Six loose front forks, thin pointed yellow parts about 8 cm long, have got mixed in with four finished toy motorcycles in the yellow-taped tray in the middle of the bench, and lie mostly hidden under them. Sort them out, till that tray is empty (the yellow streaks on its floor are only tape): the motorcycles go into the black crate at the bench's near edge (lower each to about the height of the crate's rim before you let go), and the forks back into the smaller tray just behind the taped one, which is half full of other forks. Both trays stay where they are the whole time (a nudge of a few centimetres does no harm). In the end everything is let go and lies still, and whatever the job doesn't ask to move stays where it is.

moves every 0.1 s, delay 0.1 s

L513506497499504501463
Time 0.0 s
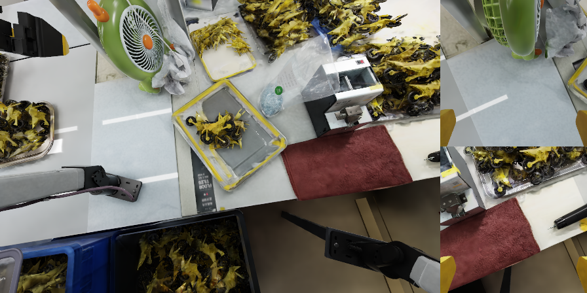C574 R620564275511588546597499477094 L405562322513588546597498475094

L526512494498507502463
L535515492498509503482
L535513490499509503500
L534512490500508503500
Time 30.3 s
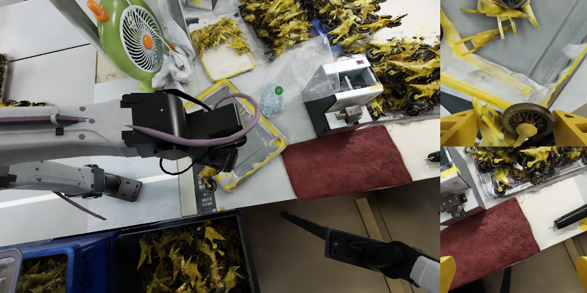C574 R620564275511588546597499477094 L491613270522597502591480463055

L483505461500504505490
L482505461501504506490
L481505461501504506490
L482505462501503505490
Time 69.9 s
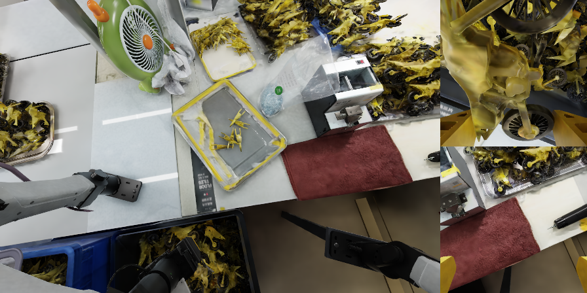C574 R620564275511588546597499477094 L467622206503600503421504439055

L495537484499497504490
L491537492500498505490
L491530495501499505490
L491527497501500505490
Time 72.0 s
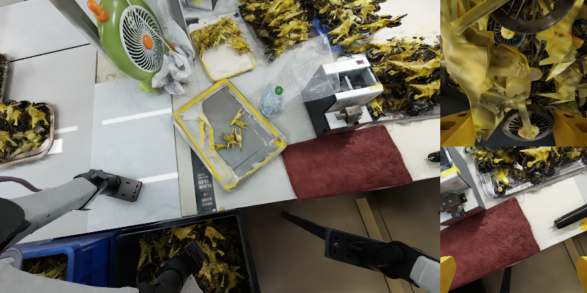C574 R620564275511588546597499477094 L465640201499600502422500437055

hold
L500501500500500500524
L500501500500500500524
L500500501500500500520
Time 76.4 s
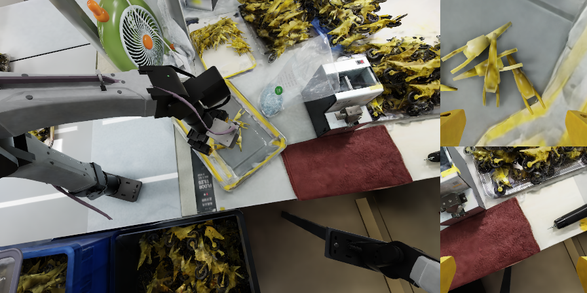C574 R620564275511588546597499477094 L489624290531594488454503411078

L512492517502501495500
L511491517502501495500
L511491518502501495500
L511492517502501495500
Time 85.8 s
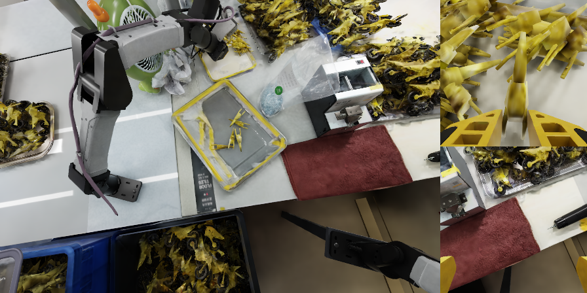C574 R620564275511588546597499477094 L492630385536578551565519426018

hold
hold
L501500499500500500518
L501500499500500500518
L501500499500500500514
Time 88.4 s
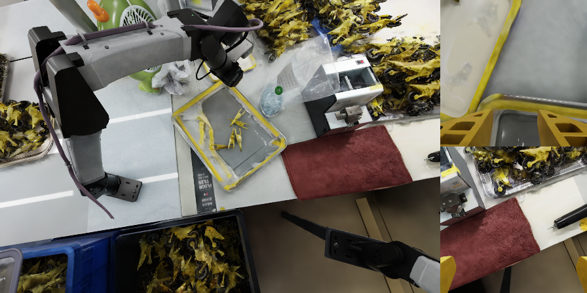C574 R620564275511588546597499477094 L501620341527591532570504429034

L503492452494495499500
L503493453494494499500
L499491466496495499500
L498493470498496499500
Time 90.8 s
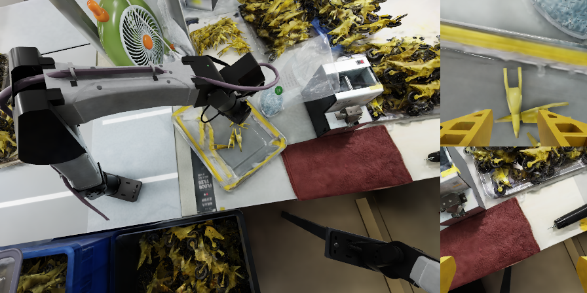C574 R620564275511588546597499477094 L506624314526593527575498434034

L499502499
hold
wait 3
L501510502499500502495
L502517503498500503495
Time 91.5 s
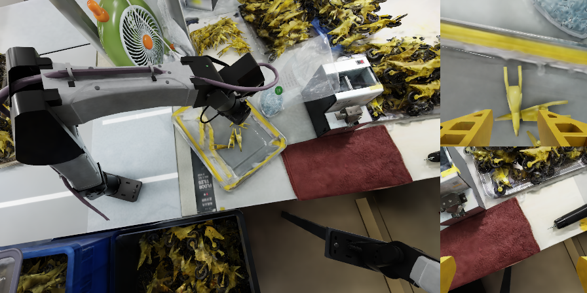C574 R620564275511588546597499477094 L505625313526593527575498434033

L503522504498500504500
L504526505498500505500
L505526506498500504500
L506520507498500503500
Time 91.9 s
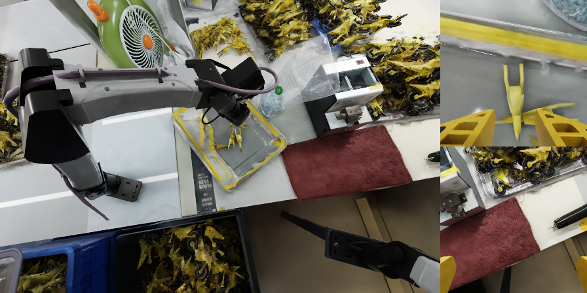C574 R620564275511588546597499477094 L505630313522594525575500434030

L507515508
L507514508499499502500
L506516508
L506517508
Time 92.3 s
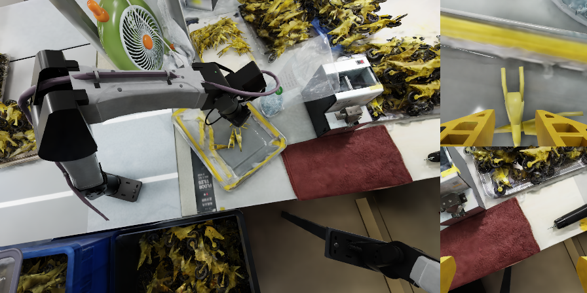C574 R620564275511588546597499477094 L506632314521595524575500434030

L504515507
L504512507
L505509508
L505509508
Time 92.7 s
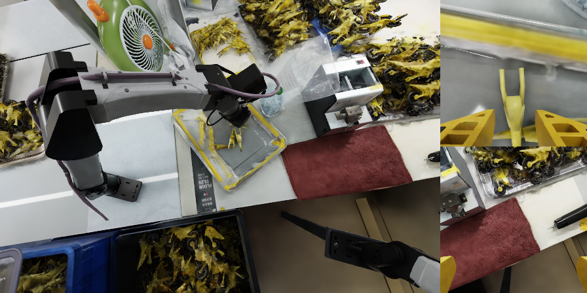C574 R620564275511588546597499477094 L506633314520595524575501434030

L505509507
L505509507
L502508505
L501504503
L501501503
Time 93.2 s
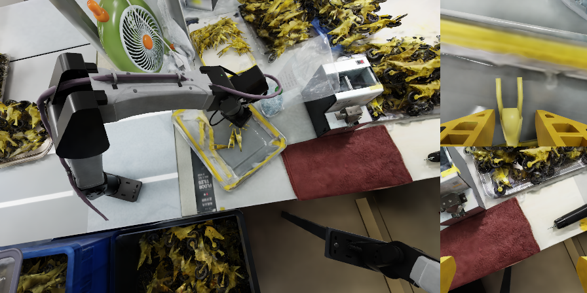C574 R620564275511588546597499477094 L507636314519595524575501434030

L501499503
L500500502
L499501502
L498501501
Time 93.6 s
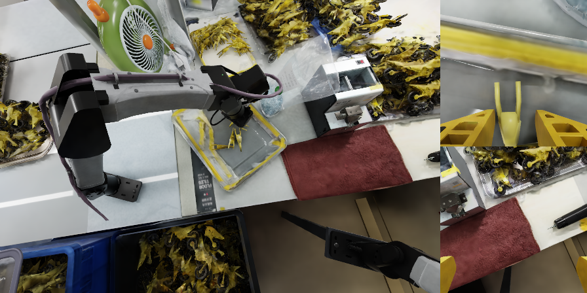C574 R620564275511588546597499477094 L507635315520595524575501434030

hold
hold
hold
hold
L499500500499500501470
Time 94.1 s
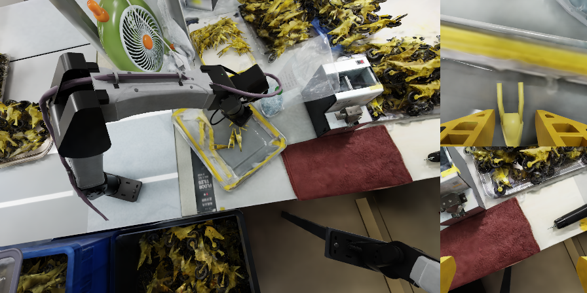C574 R620564275511588546597499477094 L507636315520595524575501434030

L499501500499500501470
L500500500499500501485
L499500499499501501485
L500500499500501500485
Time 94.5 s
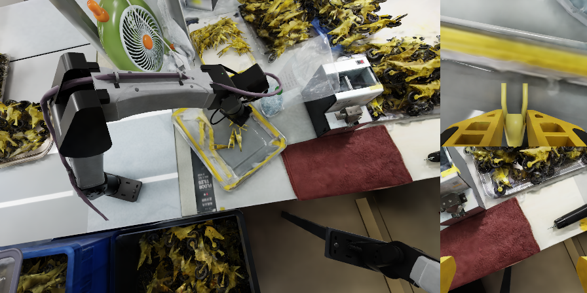C574 R620564275511588546597499477094 L507636315519595524575501434016

L504486501501500497490
L507472503503500494490
L509460509505500493490
L509450514506500492490
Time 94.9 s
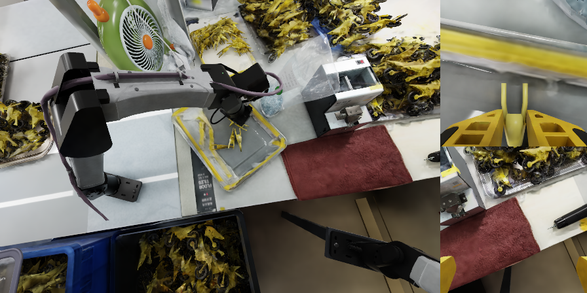C574 R620564275511588546597499477094 L508635315520595524575501434016

L507445524508500492490
L504446531509501492490
L499453537509501492490
L495461539509502493490
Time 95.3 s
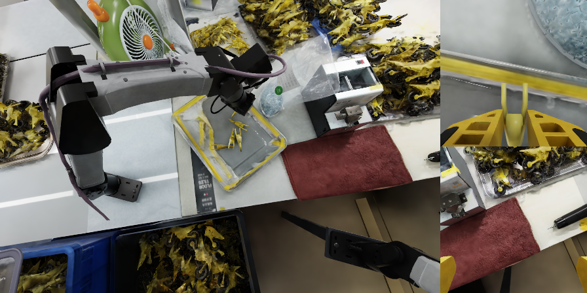C574 R620564275511588546597499477094 L509625324524593529577500436016

L492468540509502494490
L494470541510503493490
L496472540510504493490
L496475539509504494490
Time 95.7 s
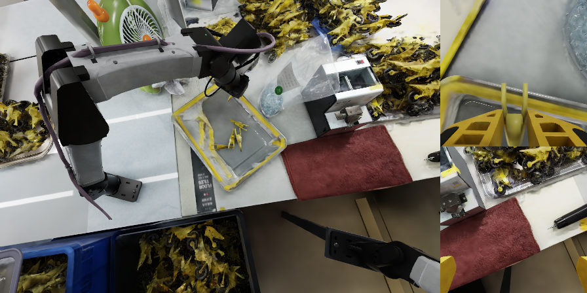C574 R620564275511588546597499477094 L505622337526590534578501437016

L496478538508504494490
L497483538508504495490
L495489537507505496490
L496495537506505497490
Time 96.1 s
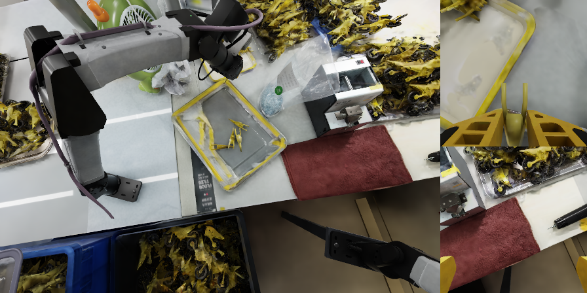C574 R620564275511588546597499477094 L502616353531584544579503438016

L495499536505505497490
L496500536505505497490
L497504535505505497490
L499508535505505496490
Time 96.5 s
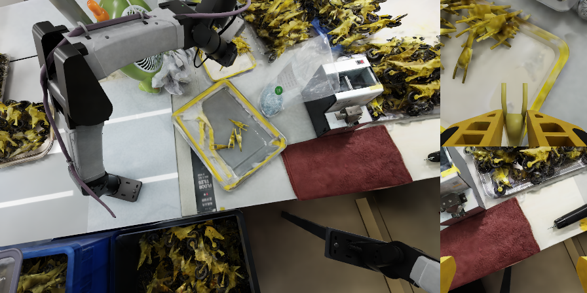C574 R620564275511588546597499477094 L498617366533581548579504438016

L500515528503505498490
L501518521501504499490
L503516515501504499490
L506507509501504498490
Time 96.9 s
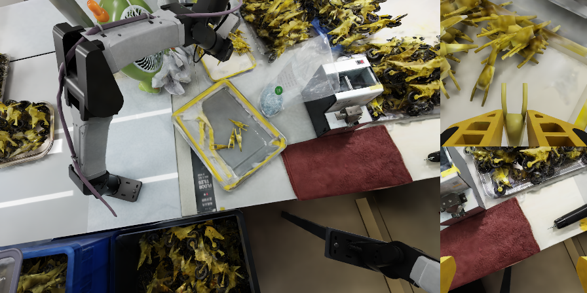C574 R620564275511588546597499477094 L496624375534580549578505438016

L506504507502504498490
L506503507502504498490
L505506506501504498490
L504507506501503499490
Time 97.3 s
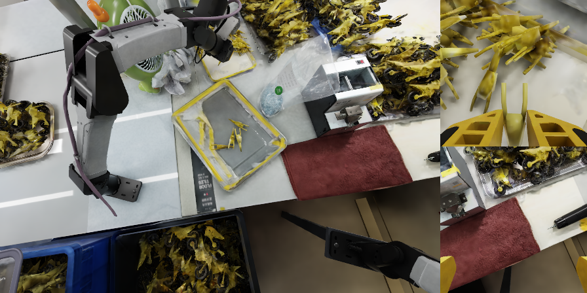C574 R620564275511588546597499477094 L496627377535580549578505437016

L504507505501503499490
L505505505501503498490
L505503506501503498490
L504503506501503498490
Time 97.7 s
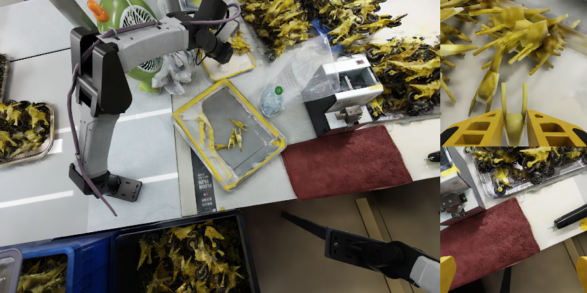C574 R620564275511588546597499477094 L496630378535580549578504437016

L504501504501503498490
L505499502501503498490
L506497500501503498490
L506497500501503498490
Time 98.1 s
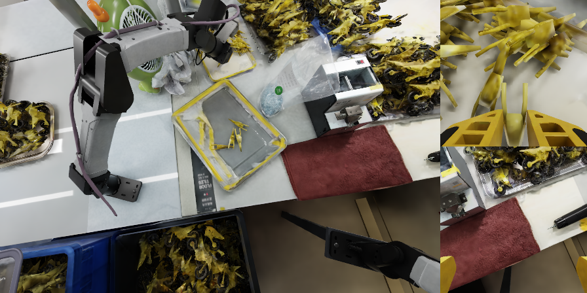C574 R620564275511588546597499477094 L495631379535580549578504437016

L506497500501503498490
L506498500501503499490
L504498500501503499490
L503499500
L502500499
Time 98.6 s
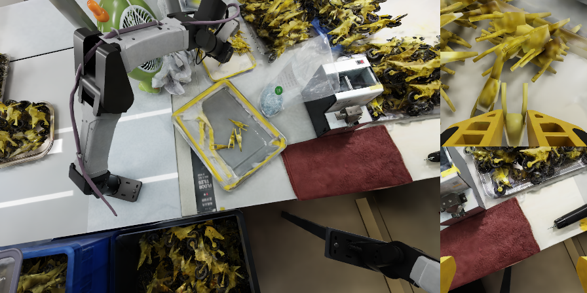C574 R620564275511588546597499477094 L496630380537579549577504436016

hold
hold
hold
L500501499500500500518
L500501499500500500518
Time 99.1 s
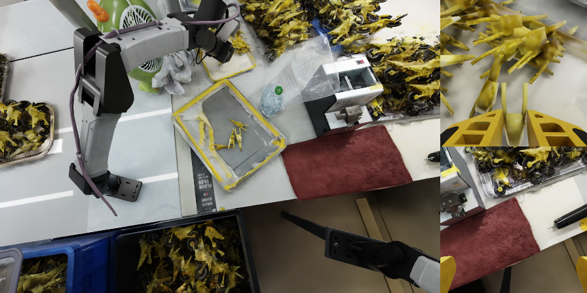C574 R620564275511588546597499477094 L497630380538579549576504435018

L499502499500500501514
L499502498
L499502498
L499502499
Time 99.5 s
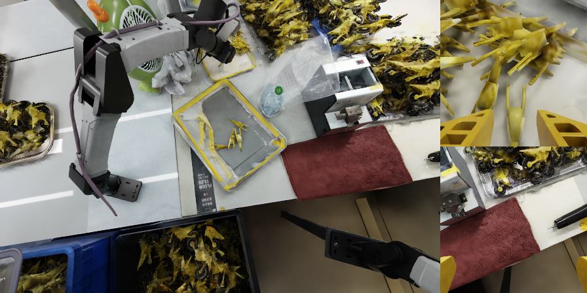C574 R620564275511588546597499477094 L497630380538579549576504435032

L499494496498498501500
L499487493497497501500
L500473489497495500500
L504456489499493498500
L507445482500492496500
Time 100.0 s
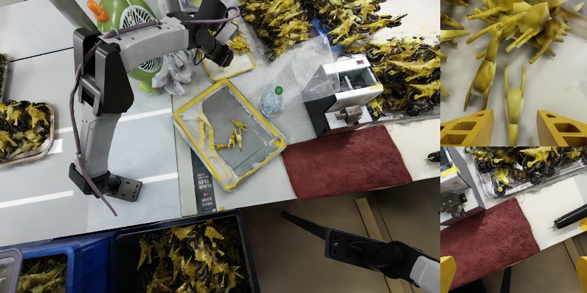C574 R620564275511588546597499477094 L494632376533584543577503436032

L511436477502491495500
L511436471503490494500
L508445466502490494500
L503463460500489496500
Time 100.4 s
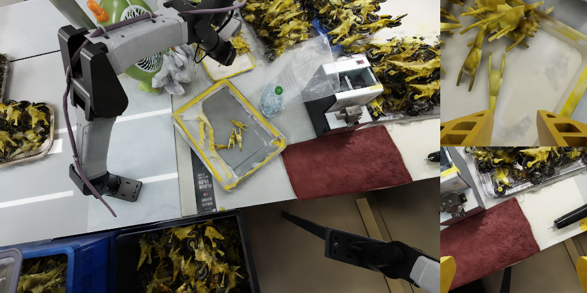C574 R620564275511588546597499477094 L497620366532585543580500440032

L500479458498489498500
L499486457497488499500
L499485458498488498500
L499482459498488498500
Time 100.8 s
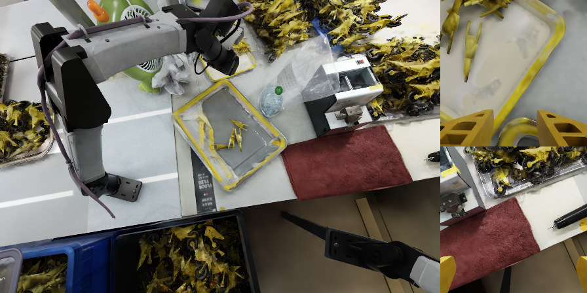C574 R620564275511588546597499477094 L498620354527587540584499445032

L500480460499488497500
L499481460499488497500
L498484458498488498500
L498484458498488498500
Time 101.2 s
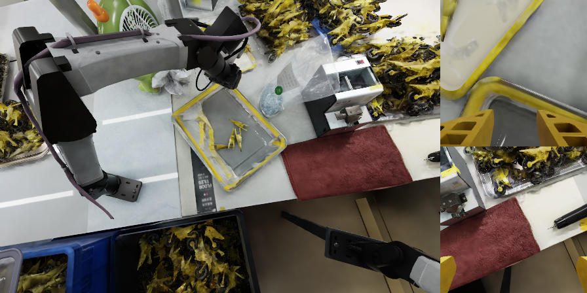C574 R620564275511588546597499477094 L499620338524590538588497453032

L498485459498488498500
L497485459499488498500
L497486459499488498500
L497486459498488498500
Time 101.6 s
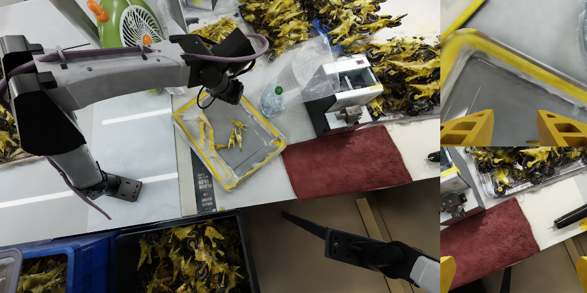C574 R620564275511588546597499477094 L499621326520591535591496458032

L497486459498487498500
L497487460498487497500
L497487460499487497500
L497488460499488497500
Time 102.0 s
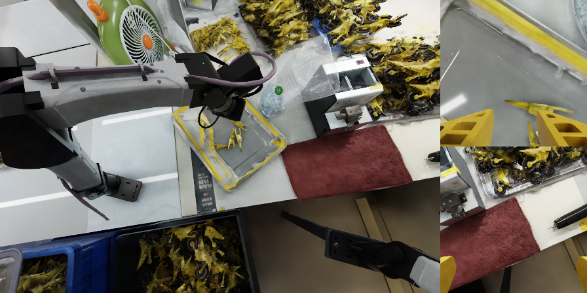C574 R620564275511588546597499477094 L500621312517593532594495465032

L497489460499488498500
L496488474500489498500
L496491478501490497500
L495493480501492497500
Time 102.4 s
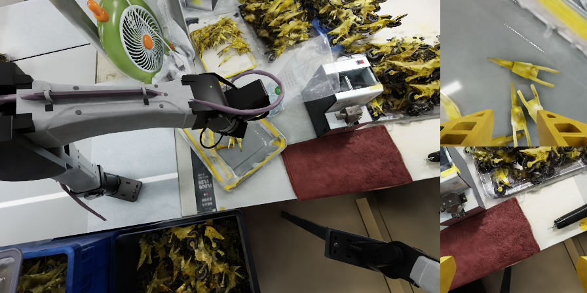C574 R620564275511588546597499477094 L501622299514595529596495473032

L495494478501493498500
L498491484502495497500
L498491488503495497500
L497492491503496497500
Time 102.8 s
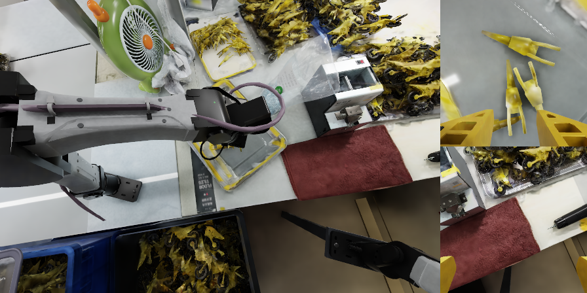C574 R620564275511588546597499477094 L500625293512595528597495475032

L498492491504496497500
L498491491503497496500
L499490492503497496500
L498490493503497497500
